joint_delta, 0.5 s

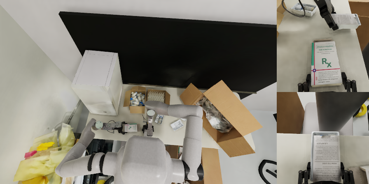R joints 91 11 -128 -86 20 -33 60, 228 -49 40, -53 0 -85, -1 100 1, 63. L joints 23 53 8 -109 -14 1 -58, 247 148 26, 8 -81 -58, -99 -10 0, 70. Camera 60 40 1164, 44 1 -90, 6 -100 2

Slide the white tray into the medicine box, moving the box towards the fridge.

R492716527349576810385490 L488500508503502499495487
